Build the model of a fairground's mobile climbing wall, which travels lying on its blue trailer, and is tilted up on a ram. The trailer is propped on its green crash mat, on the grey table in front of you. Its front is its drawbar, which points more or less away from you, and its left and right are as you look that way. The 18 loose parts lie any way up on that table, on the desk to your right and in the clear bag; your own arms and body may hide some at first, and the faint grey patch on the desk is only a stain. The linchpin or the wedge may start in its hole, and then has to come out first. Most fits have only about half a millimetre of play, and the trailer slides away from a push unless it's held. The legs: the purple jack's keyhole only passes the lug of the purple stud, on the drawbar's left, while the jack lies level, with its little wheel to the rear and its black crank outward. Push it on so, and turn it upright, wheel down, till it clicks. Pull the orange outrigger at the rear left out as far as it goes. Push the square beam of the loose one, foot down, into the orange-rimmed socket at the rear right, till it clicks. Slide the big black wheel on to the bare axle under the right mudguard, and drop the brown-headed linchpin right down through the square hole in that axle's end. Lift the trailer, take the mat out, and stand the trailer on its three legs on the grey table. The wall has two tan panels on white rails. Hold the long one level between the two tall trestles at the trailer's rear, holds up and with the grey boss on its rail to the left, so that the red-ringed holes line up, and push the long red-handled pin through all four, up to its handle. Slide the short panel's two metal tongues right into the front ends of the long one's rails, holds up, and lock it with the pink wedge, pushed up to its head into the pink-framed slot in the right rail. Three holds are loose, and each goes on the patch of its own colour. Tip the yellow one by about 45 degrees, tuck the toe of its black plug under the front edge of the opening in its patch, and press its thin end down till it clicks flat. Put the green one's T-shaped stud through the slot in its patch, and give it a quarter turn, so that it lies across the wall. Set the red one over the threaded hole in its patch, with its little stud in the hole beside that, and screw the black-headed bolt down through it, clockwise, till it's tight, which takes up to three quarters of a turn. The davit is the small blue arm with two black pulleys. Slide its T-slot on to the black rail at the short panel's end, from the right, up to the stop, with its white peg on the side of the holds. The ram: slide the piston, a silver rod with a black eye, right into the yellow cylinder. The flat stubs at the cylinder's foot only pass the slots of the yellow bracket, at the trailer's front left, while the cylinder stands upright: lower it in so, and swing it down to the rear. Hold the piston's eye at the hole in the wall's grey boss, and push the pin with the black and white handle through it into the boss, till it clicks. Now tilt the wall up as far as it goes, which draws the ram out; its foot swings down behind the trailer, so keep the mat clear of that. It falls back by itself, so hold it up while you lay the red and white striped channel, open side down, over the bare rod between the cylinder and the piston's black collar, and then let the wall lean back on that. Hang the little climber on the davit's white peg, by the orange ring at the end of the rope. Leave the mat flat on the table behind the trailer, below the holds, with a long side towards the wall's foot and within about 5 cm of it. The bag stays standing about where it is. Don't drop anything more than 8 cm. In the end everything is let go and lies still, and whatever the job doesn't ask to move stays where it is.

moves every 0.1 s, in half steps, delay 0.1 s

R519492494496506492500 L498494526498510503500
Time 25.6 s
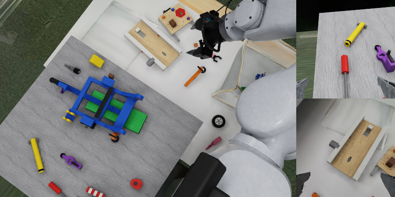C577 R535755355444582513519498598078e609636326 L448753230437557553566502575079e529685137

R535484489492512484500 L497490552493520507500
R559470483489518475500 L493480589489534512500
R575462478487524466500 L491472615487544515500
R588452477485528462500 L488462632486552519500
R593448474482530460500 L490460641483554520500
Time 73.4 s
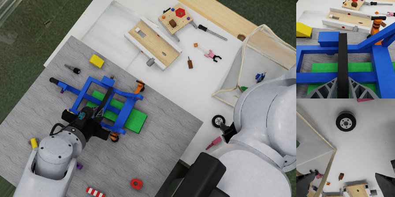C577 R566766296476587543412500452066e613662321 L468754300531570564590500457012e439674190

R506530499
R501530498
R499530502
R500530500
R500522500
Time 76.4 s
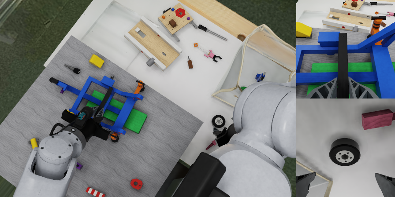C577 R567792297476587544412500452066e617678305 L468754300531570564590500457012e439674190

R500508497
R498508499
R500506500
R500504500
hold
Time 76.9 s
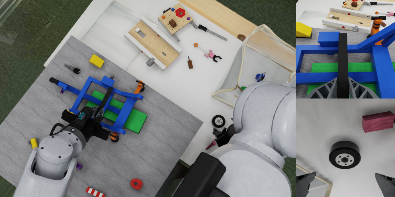C577 R567794297476587544412500452066e617679304 L468754300531570564590500457012e439674190

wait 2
R497510500500504500500
R498518503500506500500
R496530509500508500500
R495538514501510498500
R491536516502510501500
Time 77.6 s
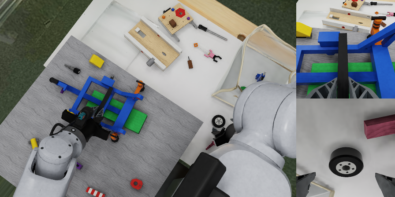C577 R567799297479587544410500456066e617682302 L468754300531570564590500457012e439674190

R489534515502508501500
R493524513
R493516510
R495508506
R498506506
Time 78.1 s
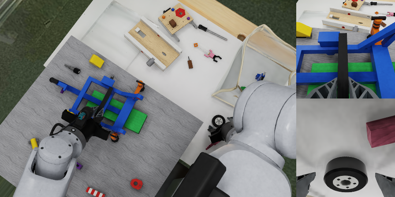C577 R565805300481587546408501460066e615687299 L468754300531570564590500457012e439674190

R498504503
hold
R499500502500502500460
R499500502500500500460
R499498502500500500460
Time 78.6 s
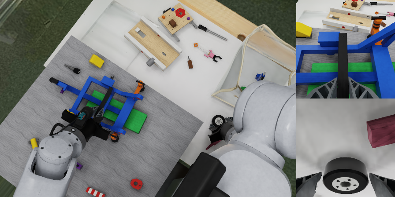C577 R565806300481587546408501460050e615687299 L468754300531570564590500457012e439674190

R499498502500500500460
R499500502500500500460
R500500503500500500460
hold
hold
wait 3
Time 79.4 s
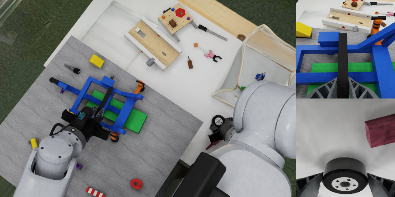C577 R565805300481587546408500461046e615687299 L468754300531570564590500457012e439674190

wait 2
R500486500
R500472500
R503452500
R503438500
R503414500
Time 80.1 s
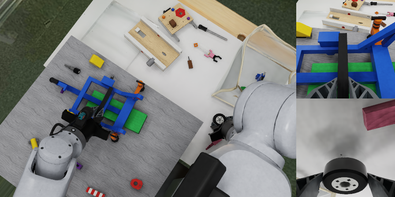C577 R565799301481587546408500461046e616683303 L468754300531570564590500457012e439674190

R500394500
R501386498
R502386497
R504394498
R502404497
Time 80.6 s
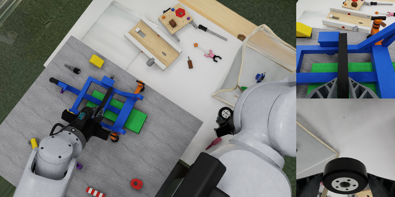C577 R565769301481587546408500462046e614666317 L468754300531570564590500457012e439674190

R502428497
R502446497
R503472500
R501492498
hold
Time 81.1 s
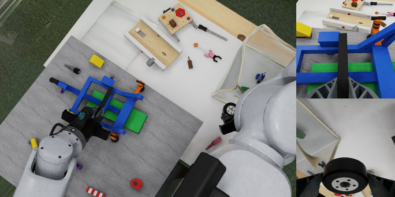C577 R565758301481587546408500460046e608657327 L468754300531570564590500457012e439674190

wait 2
Re501500498
R500502500500502500490e501502498
R500504500498504499490e502502497
R500506503497508500490e502502497
R498508503497508500490e502500497
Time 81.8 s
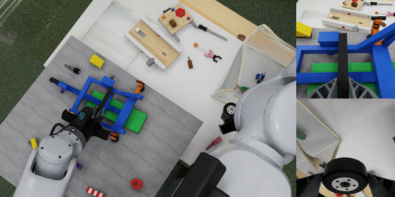C577 R565758301482587545407500462046e608657327 L468754300531570564590500457012e439674190

R499508502496510499490e502502497
R495510504494512501490e504502495
R495510504494514501490e505500496
R498512503493516500490e506502495
R494512505492518501490e506502495
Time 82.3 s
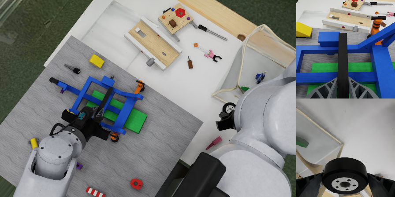C577 R565761301487590542404500472046e609658326 L468754300531570564590500457012e439674190

R493512507493520503490e506502495
R494510505492522501490e505502494
R489510509490522503490e506502495
R487508508492524504490e507502493
R488508506492526504490e507504493
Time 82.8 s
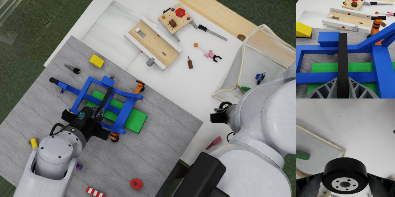C577 R563764303494593536400497491046e610658325 L468754300531570564590500457012e439674190

R481508509491528506490e507502493
R477506511490528507490e507500493
R477502511490530507490e509498491
R478500514490532507490e509500491
R473498513490532510490e510500490
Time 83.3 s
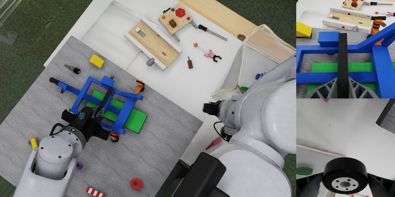C577 R558765304498596526402492521046e612658323 L468754300531570564590500457012e439674190

R472496514490532510490e510500490
R471494516490534510490e509500491
R469490519492534511490e509500491
R468488521492534511490e510498490
R466484523492536511490e510498490
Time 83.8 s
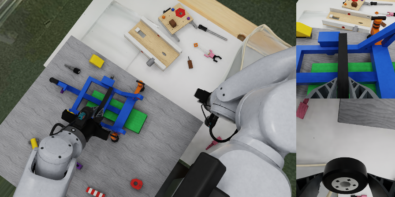C577 R551764307496598518413487547046e614658321 L468754300531570564590500457012e439674190

R464480526491536513490e510496490
R464478526492534514490e510494490
R467476528492534514490e510494490
R467472528491536513490e510496490
R468470531493534513490e508496489
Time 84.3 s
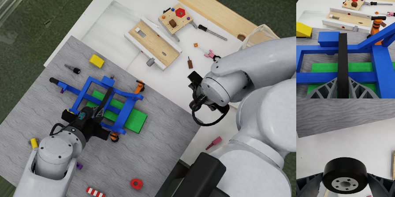C577 R541758312488599510437485576046e616657318 L468754300531570564590500457012e439674190

R467468533493534513490e508496489
R468466531492532514490e508494489
R470464535495532514490e508492489
R474462533493532513490e508492489
R474460533493530513490e508492489
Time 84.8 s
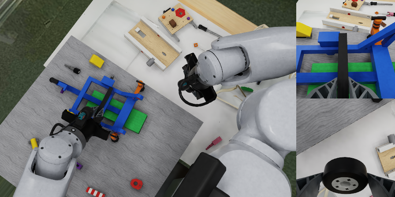C577 R533749319480598508461485591046e618655316 L468754300531570564590500457012e439674190

R477460532493528513490e508492489
R478460531493526513490e508492489
R479460529495526511490e507492490
R483460527495524511490e507494490
R484460525493522510490e507492490
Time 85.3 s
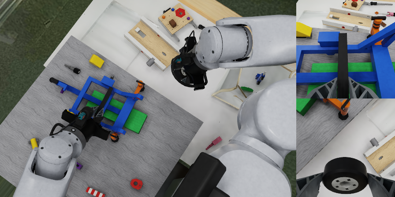C577 R526739325470595507486489598046e620653314 L468754300531570564590500457012e439674190

R485460524493522510490e507492490
R488462523496520509490e506492492
R490464520497518508490e507492490
R491468516495516506490e506494492
R491468513495512506490e505494494
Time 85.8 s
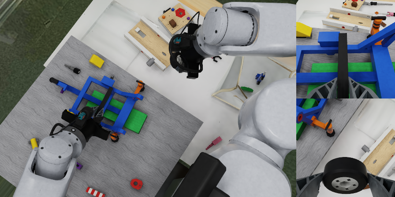C577 R522729330464593507504494600046e621651312 L468754300531570564590500457012e439674190

R492472514495512506490e506494492
R495476514496512505490e506494492
R497478510496510505490e505496494
R499482509498508503490e505496494
R500486507498506503490e504496495
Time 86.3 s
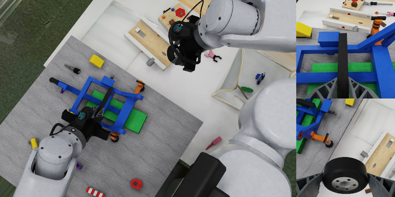C577 R520722332459591506514499599046e622650311 L468754300531570564590500457012e439674190

R501490506e502498497
R500494503499504502490e502500497
Re501500498
hold
hold
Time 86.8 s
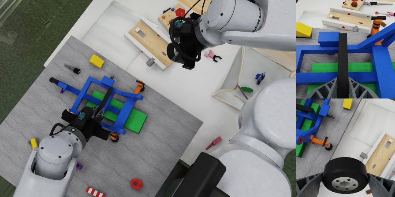C577 R520720333458591506516500599046e622650311 L468754300531570564590500457012e439674190

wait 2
R489514502499490504490
R476526502500480510490
R464546499498466516490
R452560498496456522490e459484559
R448574497495450521490e440494575
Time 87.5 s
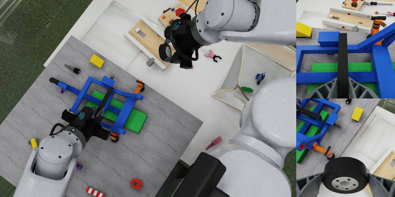C577 R511727334445583496493500600046e616649318 L468754300531570564590500457012e439674190

R445580495496446522490
R439580495497444525490
R440580498497444525490
R438580497497444525490
R438582497498444523490
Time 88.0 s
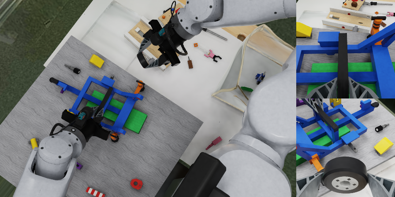C577 R497743334435569467451495587046e597652335 L468754300531570564590500457012e439674190

R436584496500442524490
R435584495498442526490
R441580492499448522490
R444574492500452520490
R454558492498464516490
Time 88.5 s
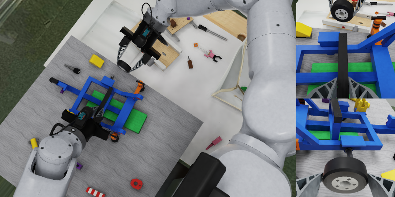C577 R483760334444552436419480555046e560668343 L468754300531570564590500457012e439674190

R463550490500474510490
R481530489501486506490
R487514491
R499504494
hold
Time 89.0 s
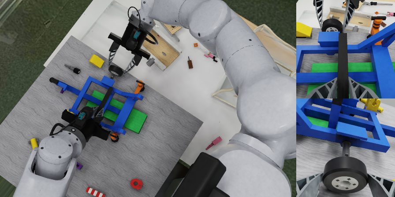C577 R477767333451548428413474542046e544686333 L468754300531570564590500457012e439674190

hold
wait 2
R498502499
R497502498500500497490
R496502495
R496500492
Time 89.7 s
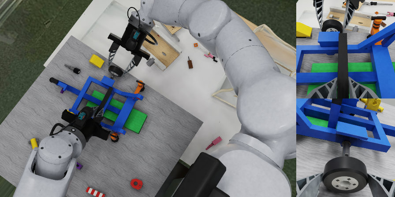C577 R477768333451549428413475542046e544686333 L468754300531570564590500457012e439674190

R496498495500500497490
hold
hold
hold
hold
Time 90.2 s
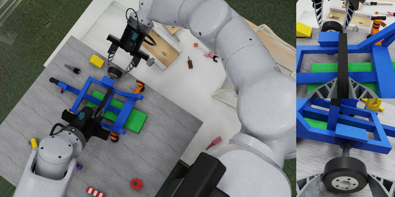C577 R476767332452549427412476542046e544685334 L468754300531570564590500457012e439674190

R500500497
R496500495
R497500493
R498500496
R500500497
R498500496
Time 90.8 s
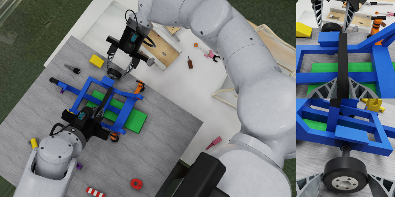C577 R476767331452549427412476542046e545685334 L468754300531570564590500457012e439674190

R496500495
R498500496
R497500493e511508498
R496500492e511508498
R495500489
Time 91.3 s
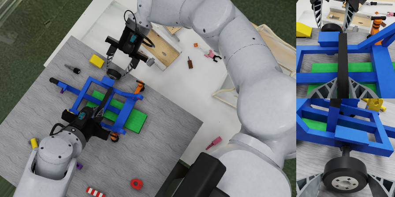C577 R475767331452550428412476541046e545685334 L468754300531570564590500457012e439674190

R495500489
R495500489
R496500492
R496500492
R496500492
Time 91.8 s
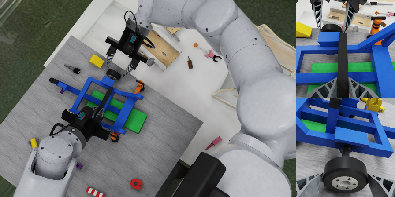C577 R475767330452550428413476542046e546685334 L468754301531570564590500457012e439674190

R496500492
R496500492
R496500492
R496500492
R496500492
R496500492
R496500492
R496500492
R496500492
R499500494
R500500497
R500500500
R500502503
R500502503
R502500501
hold
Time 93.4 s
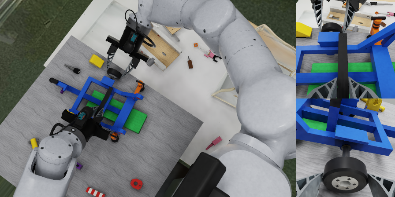C577 R476767331452549428412476542046e545686334 L468754301531570564590500457012e439674190

R500500500
R500500503
R500502503
R502500501
R502500501
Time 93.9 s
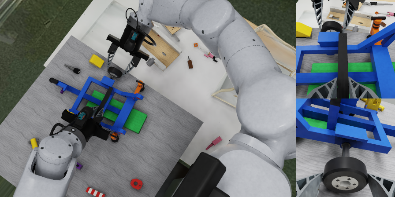C577 R476767332452549428412476542046e545686333 L468754301531570564590500457012e439674190

R500500503e499512492
R500502503e499512492
R497500498
R498502496
hold
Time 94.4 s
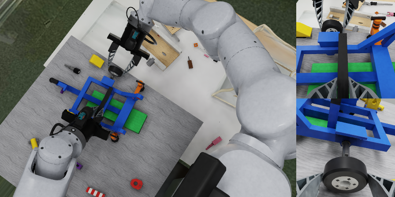C577 R477767333452549428412476542046e545687332 L468754301531570564590500457012e439674190

hold
hold
hold
hold
hold
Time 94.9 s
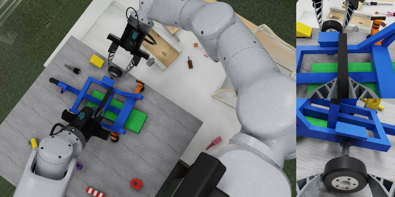C577 R476767333452549428412476542047e545687332 L468754301531570564590500457012e439674190

hold
R500500497500500503490
R498500496502500504490
R501500496502498504490
R502500497
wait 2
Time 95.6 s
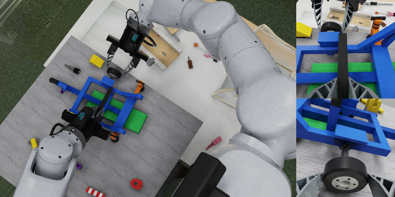C577 R476767331451548427413473541047e545687333 L468754301531570564590500457012e439674190

R503502502
R503502502
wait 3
R501502498
R500500497
R498500496
R498500496
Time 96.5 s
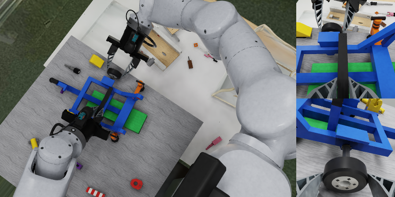C577 R476768331451548428413473541047e546687333 L468754301531570564590500457012e439674190

R498500496
R497498493
R497500493
R497500493
R496500492
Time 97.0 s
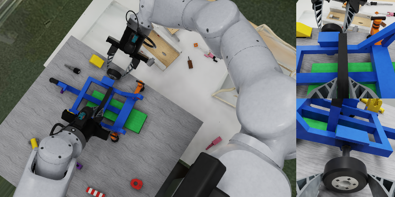C577 R475768331451549428413473541047e547687333 L468754301531570564590500457012e439674190

R495500489
R494500488e510508497
R495500486e508510496
R495500486
R495500489
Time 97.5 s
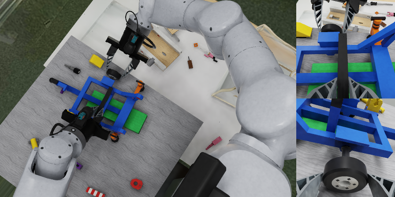C577 R475767330451549428413473541047e548687333 L468754301531570564590500457012e439674190

R497500490
R497500490
R497500490
R496502492
R497502493
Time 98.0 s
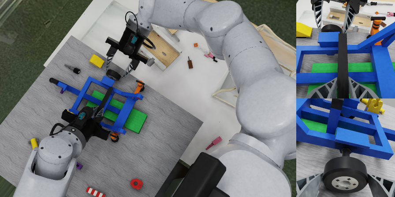C577 R475767330451549428413473541047e548688333 L468754301531570564590500457012e439674190

R498502496
R498502496
R498502496
R498502496
R498502496
R498502496
R498502496
R498502496
R498502496
R498502496
R497502490
R495502486
R493500485
R495500486
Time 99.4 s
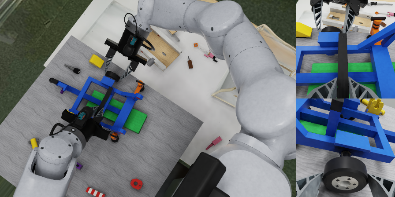C577 R474767328451548428413473541047e549687333 L468754301531570564590500457012e439674190

R495502486
R497502490
R497500493
R497500493
R497500493e511510495
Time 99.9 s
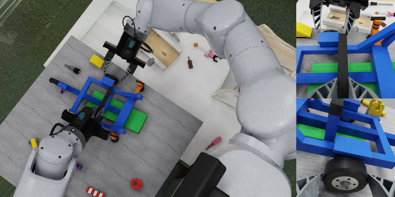C577 R473767326451548428413473541047e550687334 L468754301531570564590500457012e439674190

R497500493e511510495
R497500490
R497500490
R497500493
R499500494
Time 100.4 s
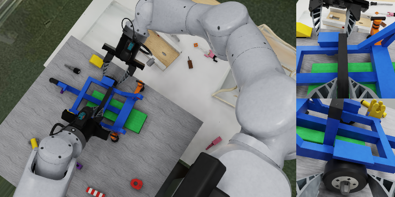C577 R472767324451548428413473541047e551688333 L468754301531570564590500457012e439674190

R499500494
R498502496
R497502493
R496500492
R497500493
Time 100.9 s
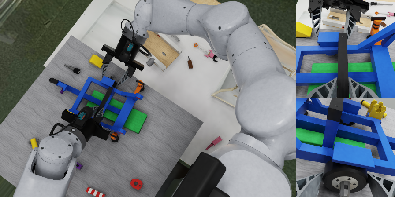C577 R472767323451548428413473541047e552689333 L468754301531570564590500457012e439674190

R498500496e506508495
R498500496e506510495
R499500494
R499500494
R498500496
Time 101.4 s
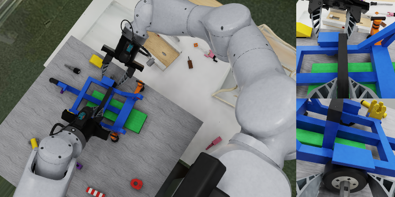C577 R472767323451549428413473541047e552689332 L468754301531570564590500457012e439674190

R498500496
R498500496
R498500496
R498500496
R498500496
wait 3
R500500497500500503514
R500500497500500503512
R500500497500500500510
hold
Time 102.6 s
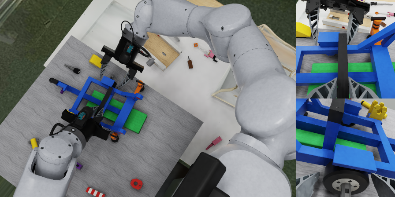C577 R472768323451548428413472541057e553689333 L468754301531570564590500457012e439674190

hold
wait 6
R507492510
R515486521
R530482534508500499500
R539482541514498498500
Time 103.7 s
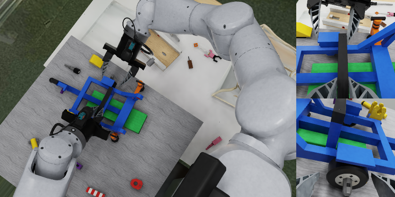C577 R474766325451549428413472540057e555687334 L468754301531570564590500457012e439674190

R560496536533496492493
R573514526550496489493
R585514515554494487490
R590518516555494485494
R587516513554492487491
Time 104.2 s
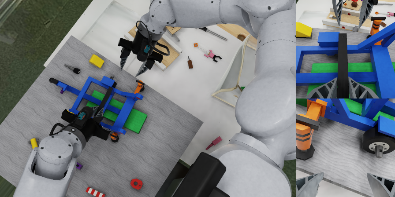C577 R492769334460580456408467523046e575674339 L468754301531570564590500457012e439674190

R583518511552492486494
R582524510552494486491
R579526507551494488494
R585534505552494486500
R587542506553494484500
